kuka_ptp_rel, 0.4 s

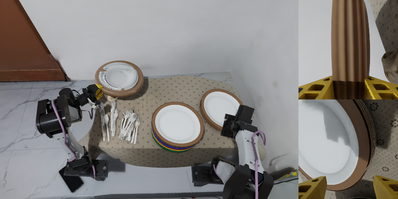R joints -19 58 33 -36 -5 83, 233 -377 95, 48 -8 -88, -86 18 -48, 54. L joints 20 104 30 63 66 99, 381 288 138, 69 -72 -8, -7 4 -100, 29. Camera -159 19 965, 51 1 -86, 5 -100 2

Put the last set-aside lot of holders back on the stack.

R: PTP_REL {A1 0.95, A2 1.73, A3 -2.95, A4 4.90, A5 0.67, A6 1.20}
R: GRIP(54.4)
L: GRIP(0.0)
